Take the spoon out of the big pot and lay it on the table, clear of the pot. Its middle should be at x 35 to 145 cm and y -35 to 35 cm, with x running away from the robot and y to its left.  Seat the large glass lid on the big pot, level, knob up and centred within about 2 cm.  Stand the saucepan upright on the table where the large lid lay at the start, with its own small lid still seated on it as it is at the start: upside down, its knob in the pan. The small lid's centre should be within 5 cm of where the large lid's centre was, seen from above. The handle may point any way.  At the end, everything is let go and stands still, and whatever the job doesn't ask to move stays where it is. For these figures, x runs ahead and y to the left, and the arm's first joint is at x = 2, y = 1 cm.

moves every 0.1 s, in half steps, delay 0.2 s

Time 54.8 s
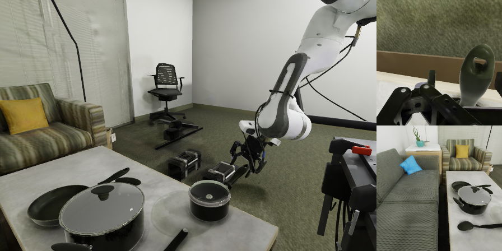C515 R551605442465592516565536433079e612451403

R486376438495496496500
R464376427495496496500
R452382423495496493500
R461406430496498492500
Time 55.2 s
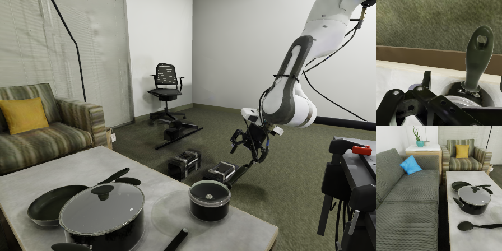C515 R550591439463591516564538433085e612439402

R472428442496498492500
R493458461498500493500
R510482478498500493500
R518498487498500493500
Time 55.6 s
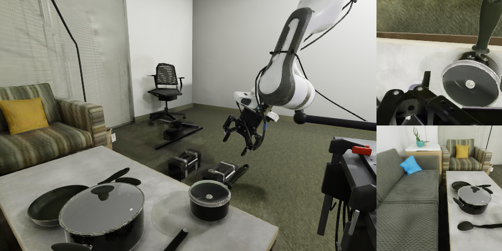C515 R541576431463592515565537434085e606424398

R520506491499500494500
R519510492
R518508494
R514506496
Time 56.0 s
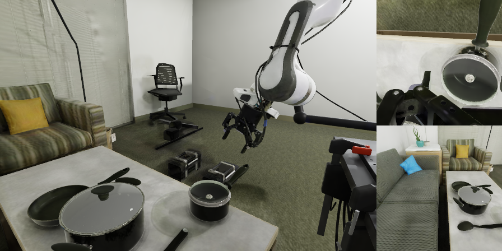C515 R541574430463592514565536433085e604421396

R508504499
hold
hold
hold
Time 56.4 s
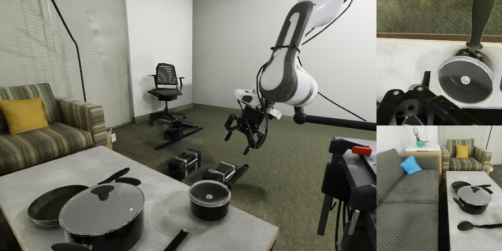C515 R543575429465593514565535432085e604421396

hold
hold
hold
hold
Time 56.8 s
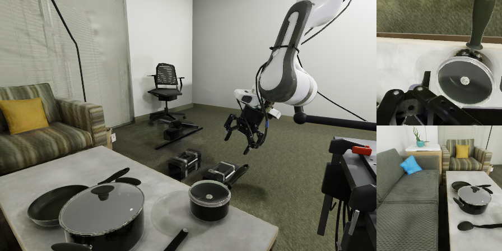C515 R542575429466593514566535433085e603421396

hold
hold
hold
hold
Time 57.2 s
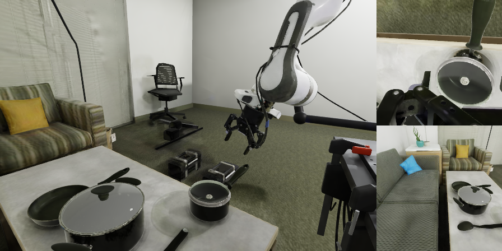C515 R543575429466593514566535434085e603421396

hold
hold
hold
hold
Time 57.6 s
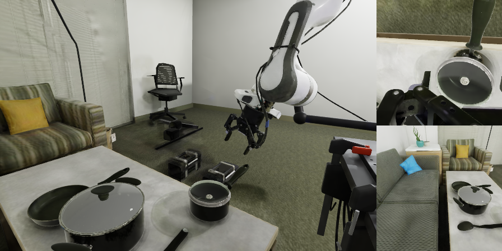C515 R543575429466593514566535434085e603421396

hold
hold
hold
hold
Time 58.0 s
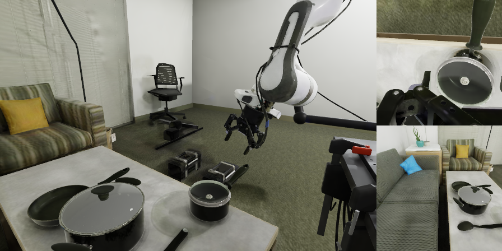C515 R543575429466593514566535434085e603421396

done
